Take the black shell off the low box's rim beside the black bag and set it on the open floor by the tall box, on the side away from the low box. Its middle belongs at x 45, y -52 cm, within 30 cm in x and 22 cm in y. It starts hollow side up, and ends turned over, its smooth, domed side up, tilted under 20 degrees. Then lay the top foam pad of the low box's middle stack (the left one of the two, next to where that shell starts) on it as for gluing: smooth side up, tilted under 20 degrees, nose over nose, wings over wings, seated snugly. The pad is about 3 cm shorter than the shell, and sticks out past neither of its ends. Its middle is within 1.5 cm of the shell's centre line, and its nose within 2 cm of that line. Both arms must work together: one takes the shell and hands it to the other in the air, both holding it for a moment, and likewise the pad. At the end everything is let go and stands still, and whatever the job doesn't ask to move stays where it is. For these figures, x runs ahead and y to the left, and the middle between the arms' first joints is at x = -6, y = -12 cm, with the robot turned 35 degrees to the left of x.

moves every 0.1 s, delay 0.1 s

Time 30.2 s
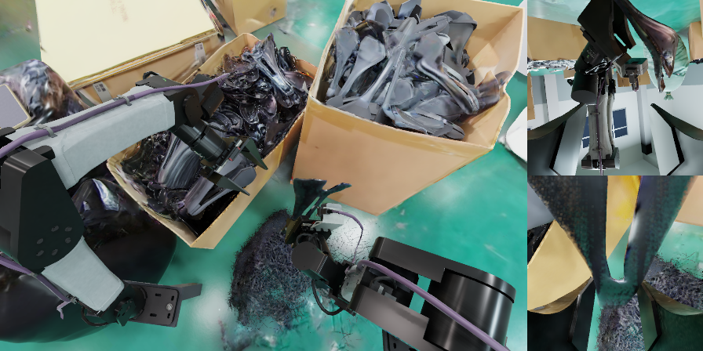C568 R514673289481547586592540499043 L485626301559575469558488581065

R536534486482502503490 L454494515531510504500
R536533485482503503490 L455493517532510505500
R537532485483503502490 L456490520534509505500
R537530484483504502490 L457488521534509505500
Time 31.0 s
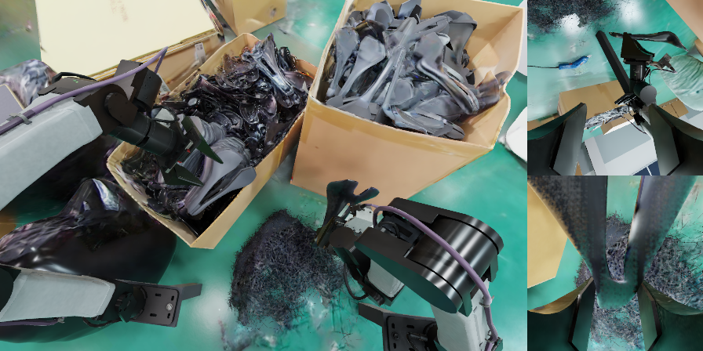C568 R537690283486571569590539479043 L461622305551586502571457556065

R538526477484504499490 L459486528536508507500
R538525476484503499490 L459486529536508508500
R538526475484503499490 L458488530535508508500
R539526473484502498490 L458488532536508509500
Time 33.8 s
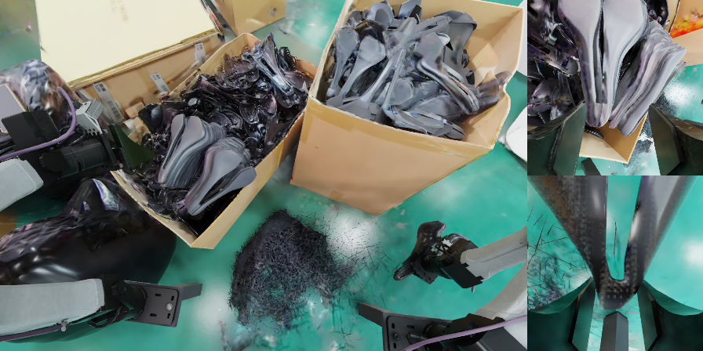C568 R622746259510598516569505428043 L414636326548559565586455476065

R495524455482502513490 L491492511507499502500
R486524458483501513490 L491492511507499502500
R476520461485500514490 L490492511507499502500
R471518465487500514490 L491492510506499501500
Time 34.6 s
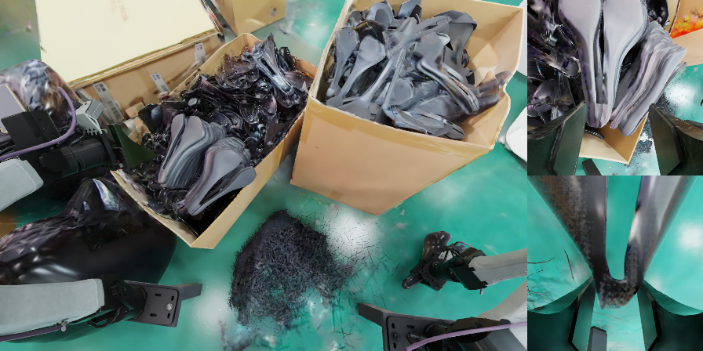C568 R632758252508600506567500426043 L414636326548558565586456476065

R470511474490502511490 L492493509506499501500
R470512475491502511490 L494494508505500501500
R470512475491501511490 L497496506503500501500
R469511475491501511490 L498497504
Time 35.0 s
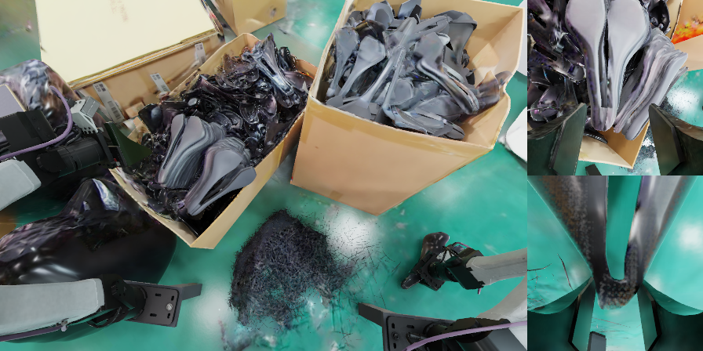C568 R632761251507600506567500426043 L412635328548556568587457475065

R469507475491502511490 L498498504
R469505476491502510490 L498498504
R470503476491502510490 L498498504
R470503476491502510490 L498498503
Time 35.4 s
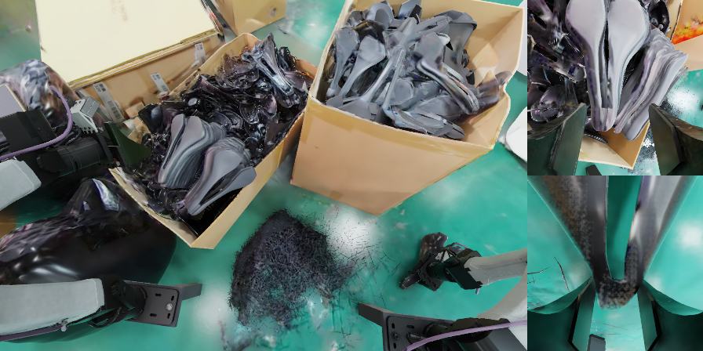C568 R632762251507600506567499426043 L412635328548556568587457475065

R470503476491502510490 L498497504
R470503476491502510490 L499497503
R470503476491502510490 L498497503
R471502478492502510490 L498497503
R477501483494502508490 L498497503
R486499490496501506490 L499497503
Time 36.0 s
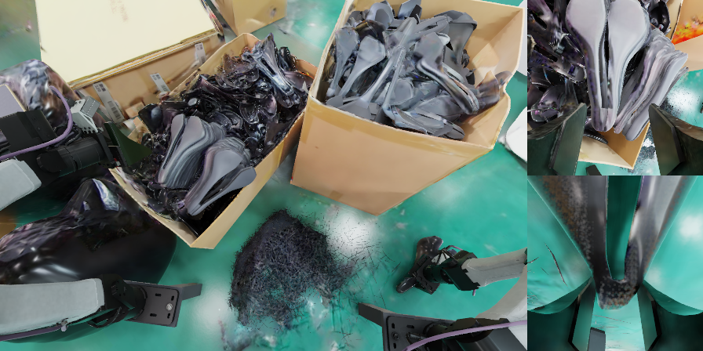C568 R628763247503600501567499426043 L412635328548556568587457475065

R492498494497501504490 L498497503
R493498495498501504490 L498497503
R492498495498501504490 L499497503
R492498495498501504490 L499497503
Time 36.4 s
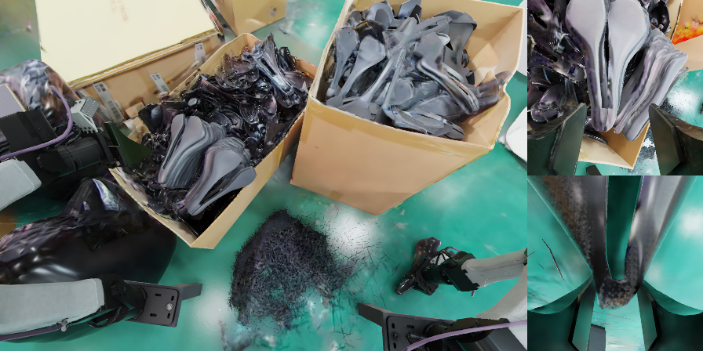C568 R627763246501600500567499425043 L412635328547556568587457475065

R492498496498501504490 L499497503
R492498496498501504490 L498497503
R492498496498501503490 L498498503
R492498496498501503490 L499498503
R494499496498501503490 L499497503
R494499497498501503490 L499498503
R494499497498501503490 L499498502
R492498496498501504490 L499498502
R492498496498501504490 L499498502
R492498496498501504490 L499498502
R492498496498501503490 L499498503
R492498496498501503490 L499498502
R494502497499501503490 L499498502
R496505498 L499498502
R494505497499501503490 L499498502
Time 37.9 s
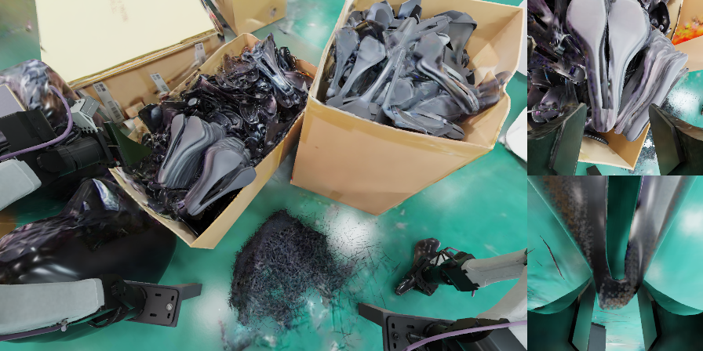C568 R626763246501600499566499425043 L412635328547556568587457475065

R493506497499500503490 L499498502
R493507497499500503490 L499498502
R493507497499500503490 L499498502
R493507497499500503490 L499499502
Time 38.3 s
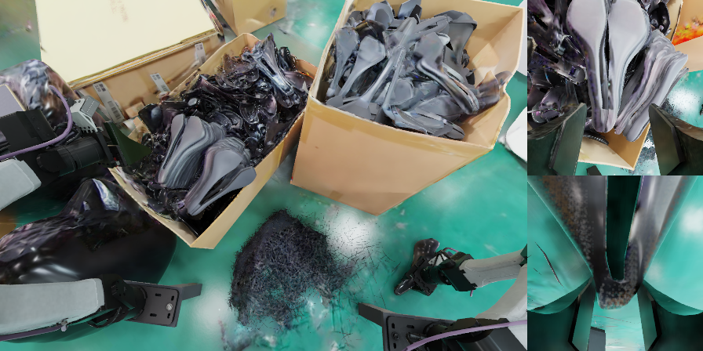C568 R626765246501600499566499425043 L412635329547555568587458474065

R500500500500500500490
hold
R500499500
R502499501
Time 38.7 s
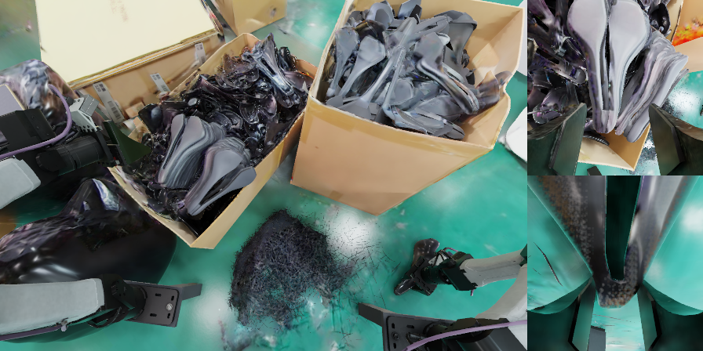C568 R626765246500600498566499425043 L411635329547555569587458474065

R502498502
R502497502
R501496502
R501496502
R501496502500500499523
R501496502500500500523
R501496502500500500521
R501496502
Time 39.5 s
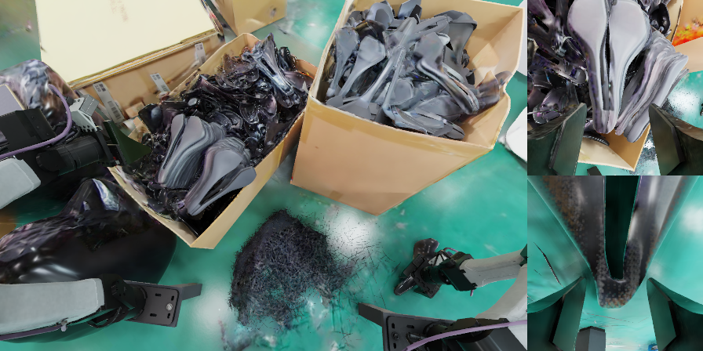C568 R626765246500600499566499425064 L411635329547555569587458474065

R501496502
R501496502
R501496502
R502489503 L501507497499500501500
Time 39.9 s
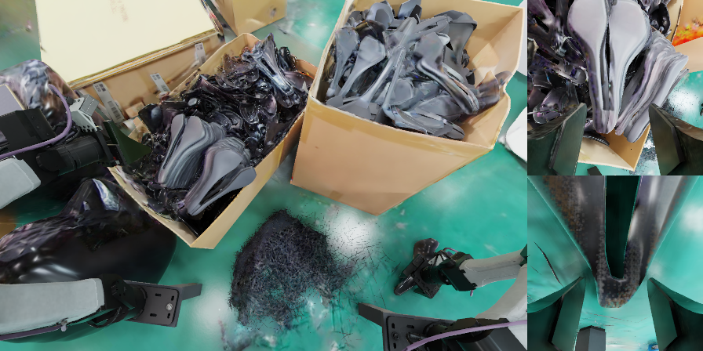C568 R626765245500600498566499425065 L411635329547555569587458474065

R504482504 L502514494
R508472507502500497507 L503526489497501502500
R512467510504500494507 L505539483494500502500
R515461514507500491507 L506546479492500502500
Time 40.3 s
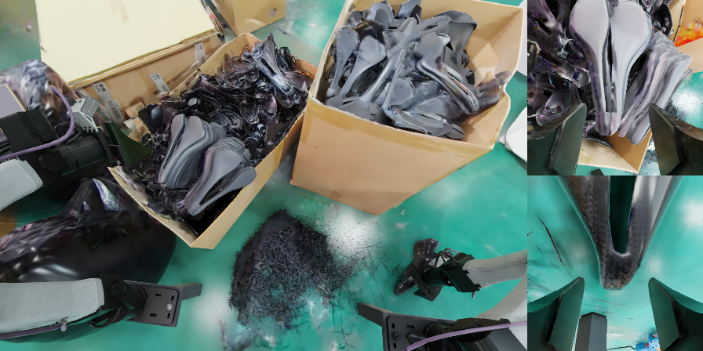C568 R623759244498600497566499425069 L411637329547555569587459473065

R517459516509500489500 L506545479493500502500
R518466517509500490500 L504534484495500503500
R520466521510500488500 L504529488496500503500
R520464524512500487500 L504527490497499503500
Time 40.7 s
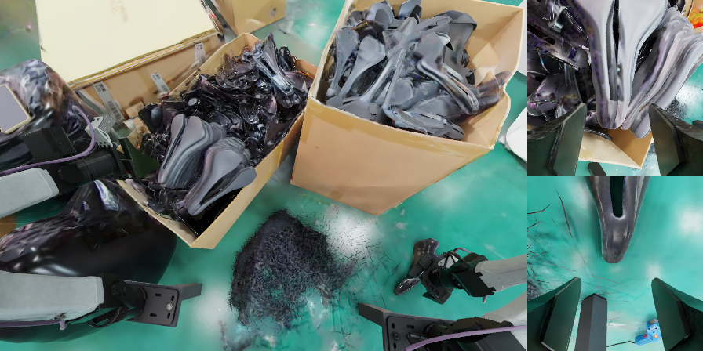C568 R624747244504600501566498425074 L412648325547559565587458475065

R517461524513500487500 L506527489497500502500
R518460526514500486500 L508527488496500502500
R520459528515500485500 L508523490497500502500
R520460529516500486500 L507521491
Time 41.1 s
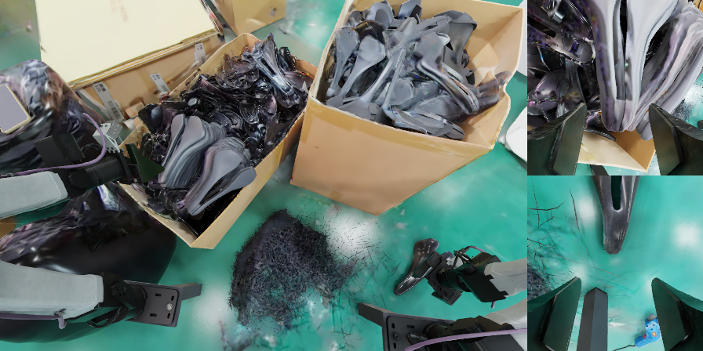C568 R625735246513599506566496425074 L413654324546560565588459476065

R520463529516499487500 L507519491
R520469528515499488500 L506517491497499500500
R517473527513499489500 L506515491497499500500
R514477525512499491500 L507514490496499500500
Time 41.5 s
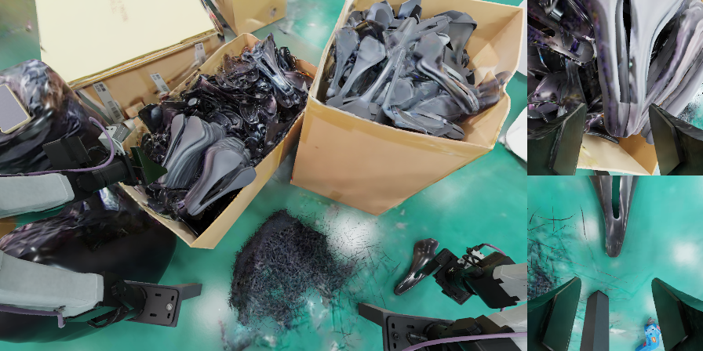C568 R628724249523596514565495424074 L413657324546560566588461475065

R513480523511499492500 L507512489496499500500
R513483521511499493500 L507511488495499499500
R512484520510499494500 L506511488495499499500
R511485520510499494500 L506511488495499499500
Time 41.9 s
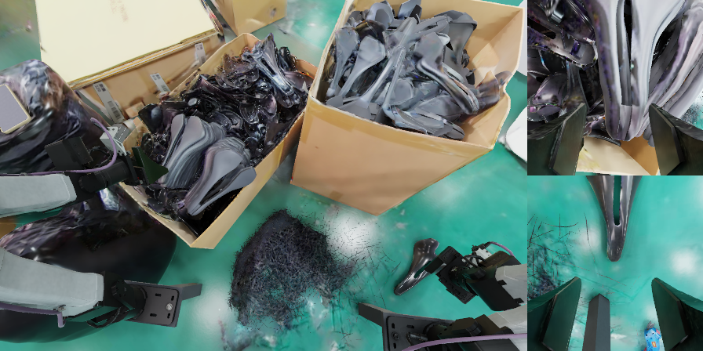C568 R629719251527595517565495424074 L413657325545560566589462474065

R511485521510499494500 L506510488495499499500
R511485521510499494500 L506510488495499499500
R511486520509498495500 L506510488495499499500
R511489519509498495500 L506510488495499499500
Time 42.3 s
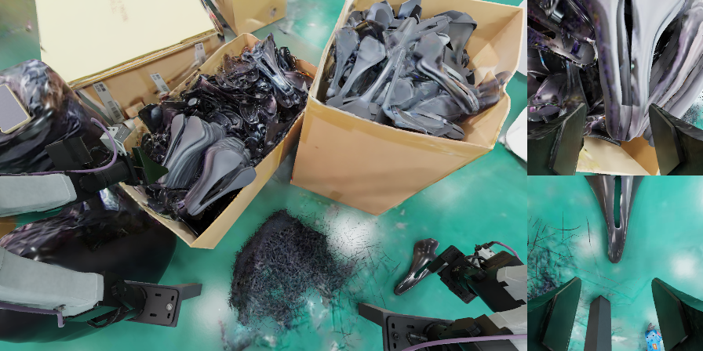C568 R629717252530594519565495424074 L413658325545560566589462474065

R510491518509498496500 L506510488495499499500
R508493517508498497500 L506510488495499499500
R508494516507498497500 L506509489495499499500
R508494516507499497500 L504506493497499499500
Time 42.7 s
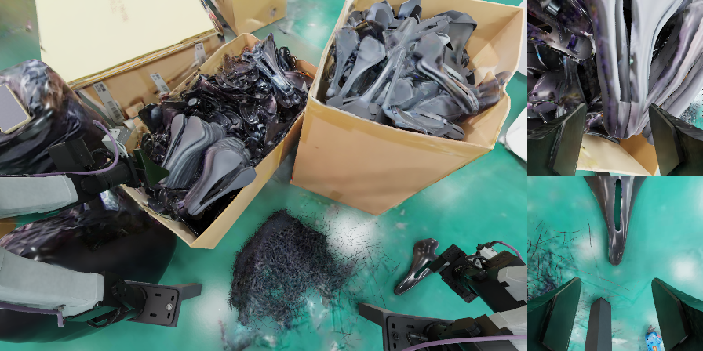C568 R630716252531593521565495424074 L414659323545561565589461475065

R508494516507499497500 L502503496
R508494516507498497500 L501501498
R509494516507498497500 L500501498
R509494516507498497500
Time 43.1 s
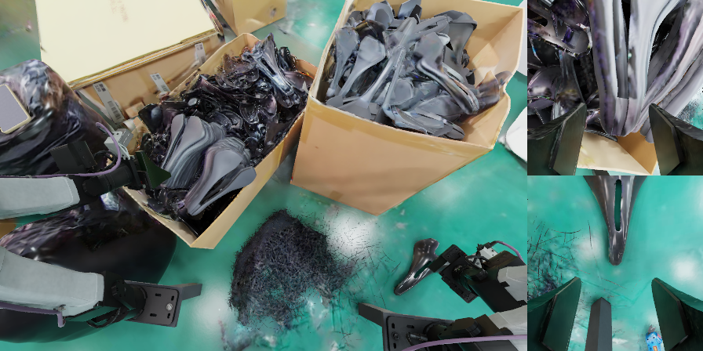C568 R630716252531593521565495424074 L415660322546562564588460476065

R509494516507498497500
R508494516507498497500
R508494516507498497500
R508494514506499497500
R507495513506499497500
R507495513505499497500
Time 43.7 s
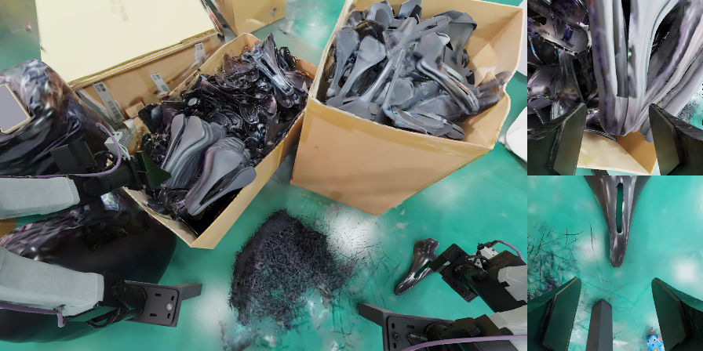C568 R630715253531592522565496424074 L415660322546562564588460476065

R507495512505499498500
R506495511505499498500
R506495511505499498500
R506496510505499498500
R506496510505499498500
R506496510505499498500
R506496510505499498500
R506496510504499498500
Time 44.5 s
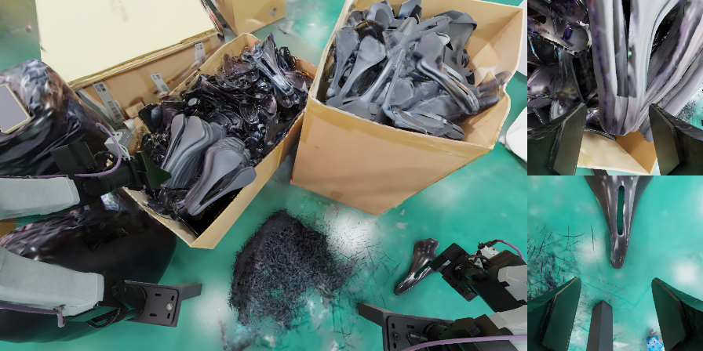C568 R630715254531592523565497424074 L415660321546562564588460476065

R505496509504499498500
R505497507503500498500
R504498505
R503498505
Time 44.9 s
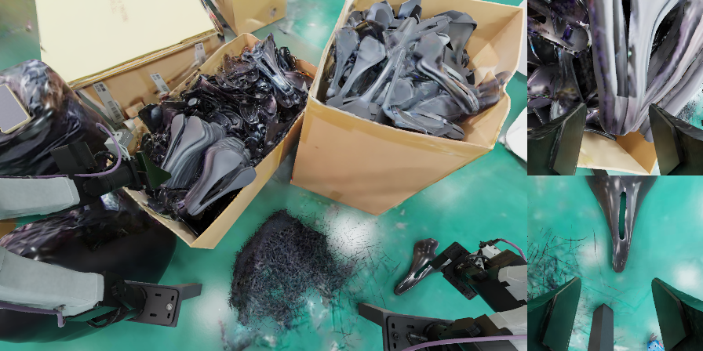C568 R631715255532591525566498425074 L415660321546562564588460476065

R502498504
R502498504
R501498504
R501498503 L500500500500500500460
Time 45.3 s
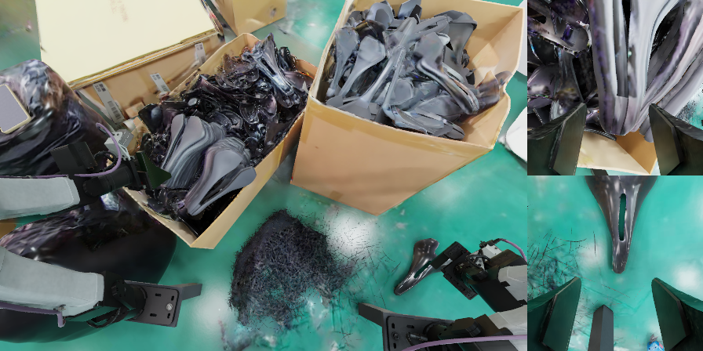C568 R631715255533591526566498425074 L415660321546562564588460476065

R501498504 L500500500500500500460
R501499503 L500500500500500500460
R501499503 L500500500499500500460
R501499503 L500500500500500500460
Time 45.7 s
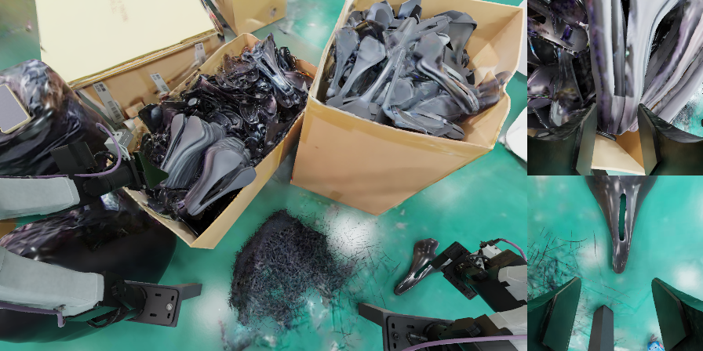C568 R631715255533591526566498425074 L415660321546562564588460476041

R501499503 L500500500500500500460
R501499503
R501499503
R501499503
R501499503
R501499503
R501499503
R501499502
R501499502
R501499502
R501499501
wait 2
L499496500
L498492500
L497483500
L497474501
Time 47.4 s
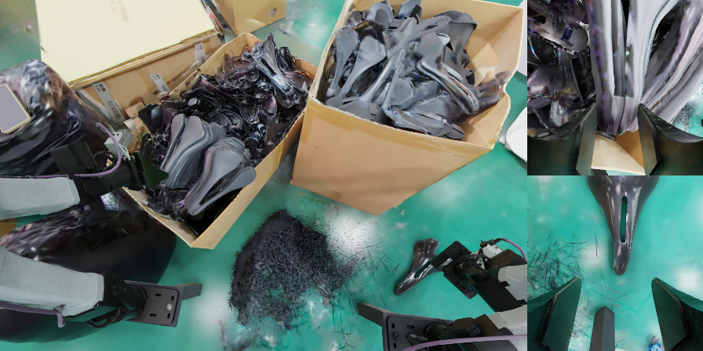C568 R632714256533591527566498424074 L415660321546562564588459476041

L496464502
L494456506
L494457506
L495461504
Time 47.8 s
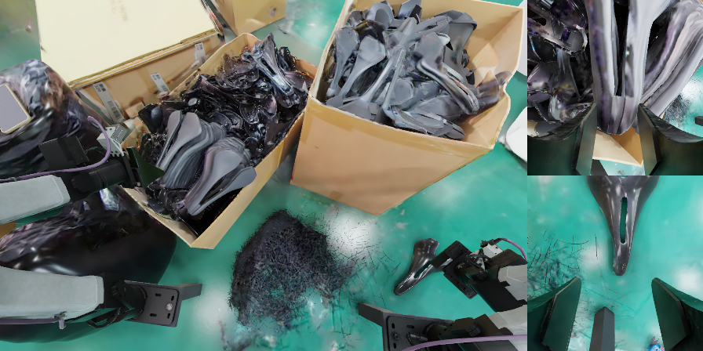C568 R632714256533590527566498424074 L415652321545563563588459478041

L497473501
L498481500
L499486501
L498485504503502501490
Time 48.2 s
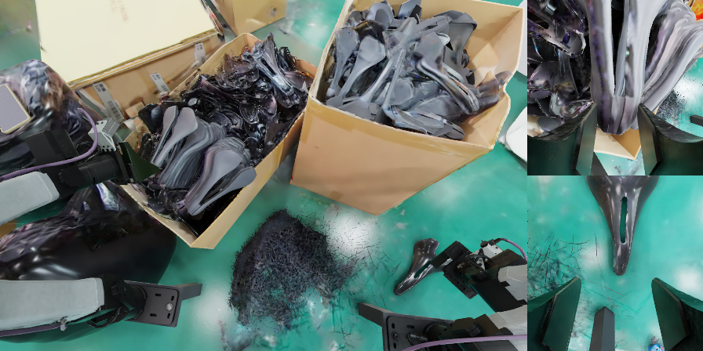C568 R632714256533590527566498424074 L414648320546564562588458479041

L497484506504502502490
L497484507505502502490
L497483508505501502490
L496483509505501502490
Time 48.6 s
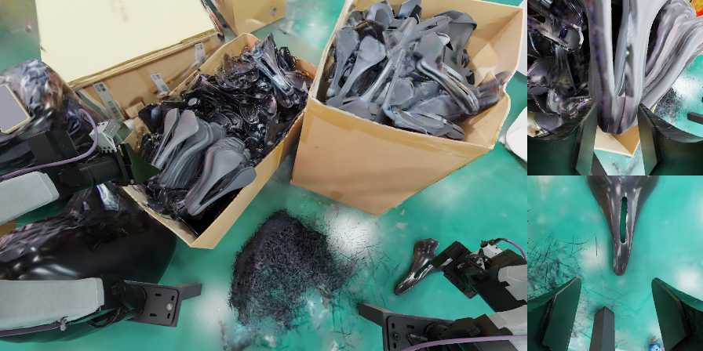C568 R632714256533590527566498424074 L414648319546565561588457480041

L496483509505501502490
L496483509505502502490
L496483509506501502490
L497483509506501502490
L497483508506501502490
L497483508506501502490
L497484508505501502490
L497484508505501502490
L497484508505502502490
L497484508505502502490
L497484508505502502490
L497484508505502502490
L497484508506502502490
L497485507505501502490
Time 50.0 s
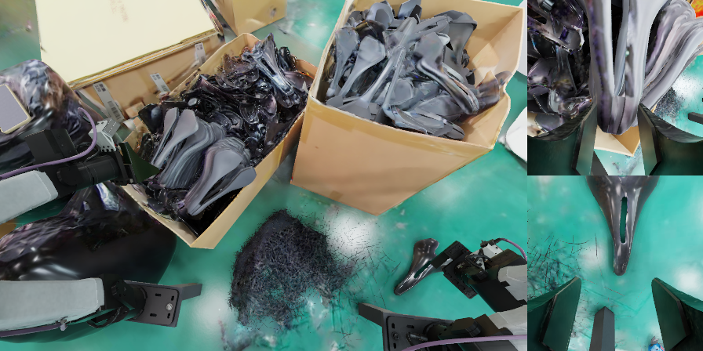C568 R632714256533590527566498424074 L414647320546565561588457479041

L498488506504501501490
L498489505504501501490
L498489505504501501490
L498489505504501501490
L505486504505502502490
L511482503506503503490
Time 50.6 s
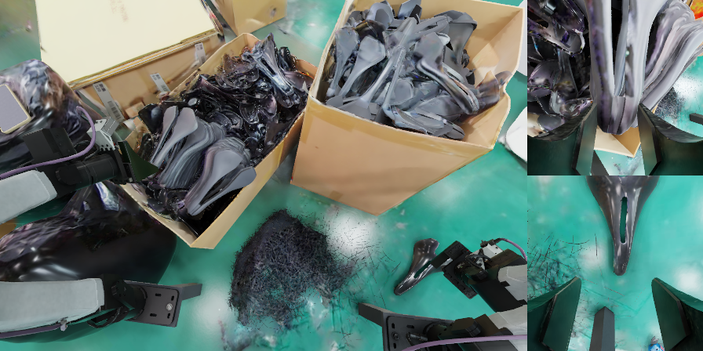C568 R632714256533590527566498424074 L414647320545564562588458479041

L521479500506505505490
L531481495505506505490
L537484489504506505490
L539488485503505504490
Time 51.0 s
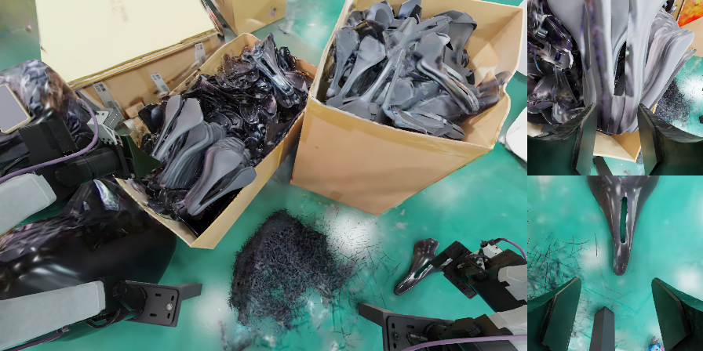C568 R632714256533590527566498424074 L420639322546561565589466469041

L538490483503504504490
L537491484503504504490
L536492483504503503490
L536493484505503503490
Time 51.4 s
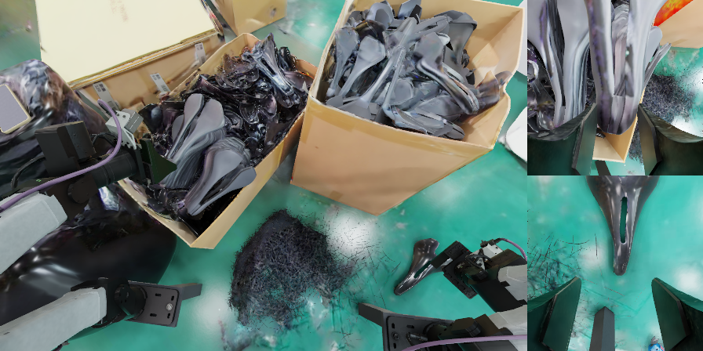C568 R632714256533590527566498424074 L434634317549560564587473459041

L536496484505503502490
L536496487506503502490
L535497489507503501490
L536497491509502500490
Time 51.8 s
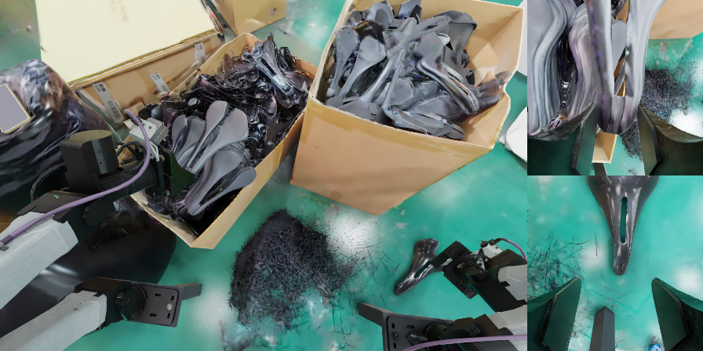C568 R632714256533590527566498424074 L447633310553559561583477450041

L536499492509502498490
L536499494509502497490
R498494501 L536500496509502497490
R495488502 L538500497509502496490
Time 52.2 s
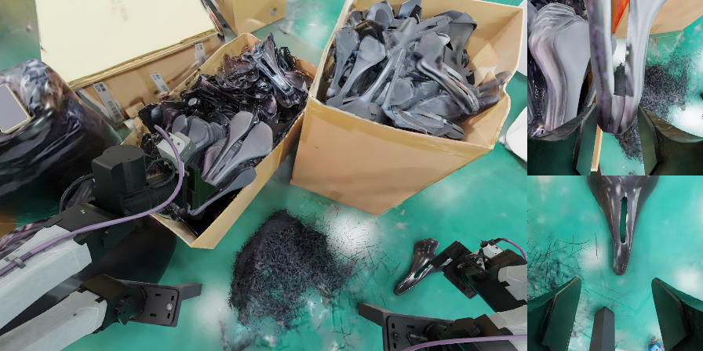C568 R632714256533590527566498424074 L459635303558557558579480442041

R492481502499501500500 L538505496507502496490
R490479502 L538509496506502496490
R486476500497504501500 L537511495505502496490
R483475497495505502500 L538510495505502495490
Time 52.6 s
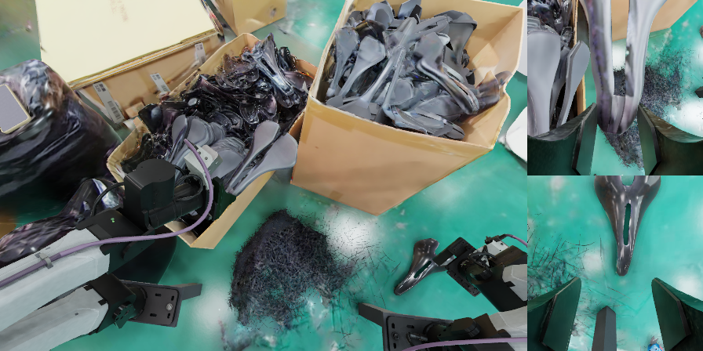C568 R631707259535589530567499426074 L472638299563555554573481434041

R480471494494507502500 L538510495506502494490
R481469492493508501500 L538510495506502494490
R480468490492509501500 L538511495505501494490
R479469488491509502500 L539510495505501493490
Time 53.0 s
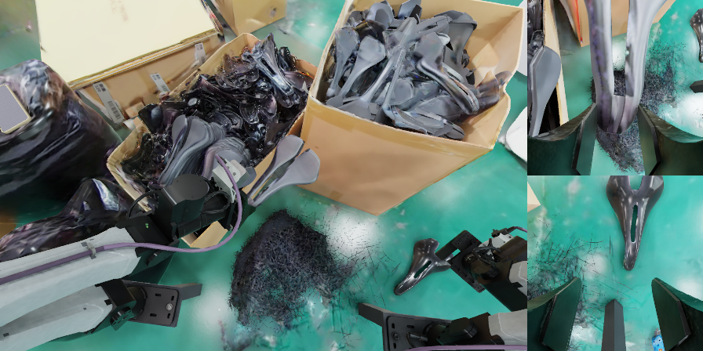C568 R627694263537587532566499425074 L483645294567555549567482428041

R479469486490510502500 L540509495505501492490
R477470483489510503500 L542507496505501491490
R477471482488510503500 L543505497506501490490
R475473479487510504500 L546502499506501489490
